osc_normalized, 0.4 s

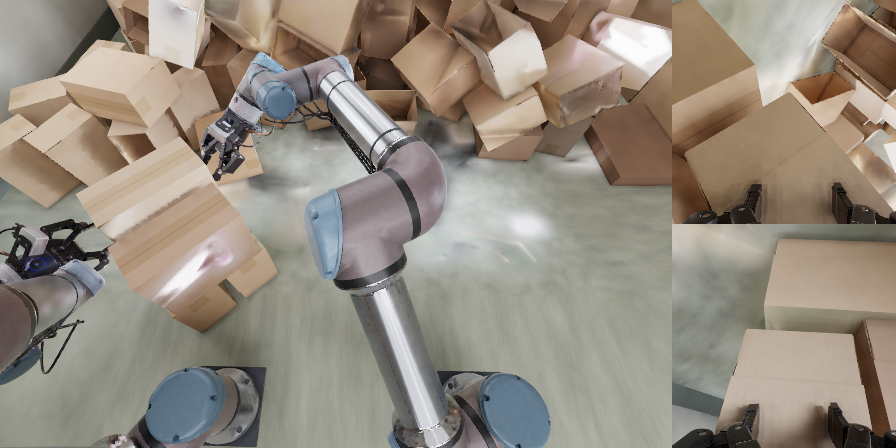R 533 366 329, -50 61 -62, -73 -68 -8, 58. L 340 570 329, 81 -40 -43, 59 55 59, 59. Camera -6 -6 960, 51 4 -86, 2 -100 -4

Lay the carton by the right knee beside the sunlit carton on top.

[0.001, -0.003, 0.002, 0.000, 0.000, 0.000, -0.34, 0.001, -0.003, 0.004, 0.000, 0.000, 0.000, -0.33]
